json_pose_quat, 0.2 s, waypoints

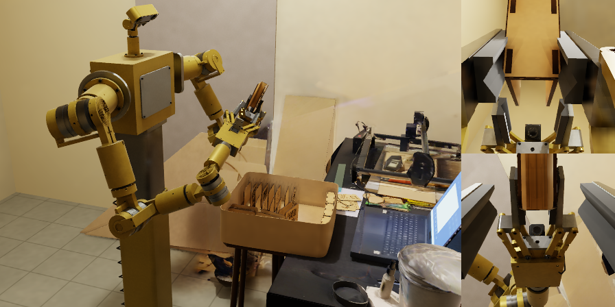R 402 -40 426, 1 97 25, 91 9 -41, 54. L 401 45 443, 37 -63 68, -91 -9 41, 28. Camera 936 -1677 903, -32 88 -34, 94 34 0
{"right": {"position": [0.402, -0.040, 0.426], "rotation": [0.664, -0.518, -0.327, -0.429], "gripper": 0.054}, "left": {"position": [0.401, 0.045, 0.443], "rotation": [0.668, 0.390, -0.090, 0.627], "gripper": 0.028}}

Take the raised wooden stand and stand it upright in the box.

{"right": {"position": [0.407, -0.021, 0.446], "rotation": [0.664, -0.516, -0.326, -0.432], "gripper": 0.056}, "left": {"position": [0.399, 0.044, 0.445], "rotation": [0.669, 0.389, -0.089, 0.627], "gripper": 0.018}}
